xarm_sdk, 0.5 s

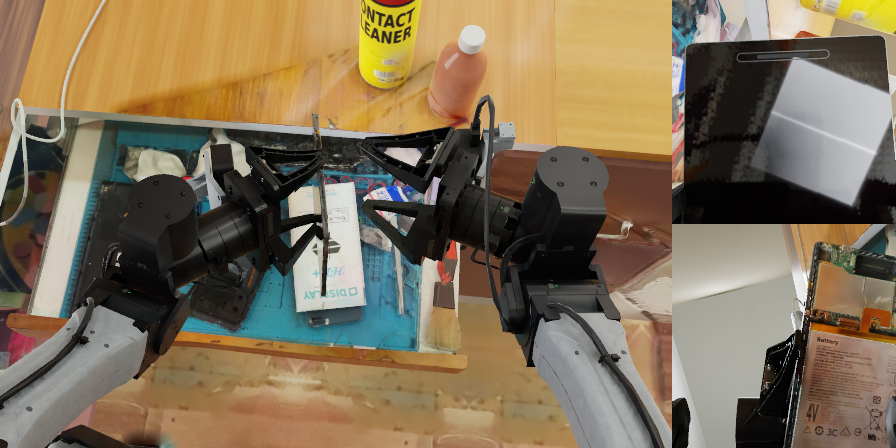R 315 -39 221, 35 93 -14, -24 -6 -97, 98. L 320 27 158, 60 -76 -26, 39 -1 92, 95. Camera 61 -23 823, 32 3 -95, 9 -100 0
right.set_servo_cartesian([314.7, -39.0, 221.5, -98.4, 11.9, -22.3])
right.set_gripper_position(850)
left.set_servo_cartesian([319.8, 27.2, 158.2, 105.7, 16.9, 43.1])
left.set_gripper_position(824)

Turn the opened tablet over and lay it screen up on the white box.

right.set_servo_cartesian([313.5, -112.5, 208.5, -111.9, 8.1, -21.5])
left.set_servo_cartesian([325.4, 27.3, 174.9, 114.9, 4.8, 42.1])
left.set_gripper_position(470)
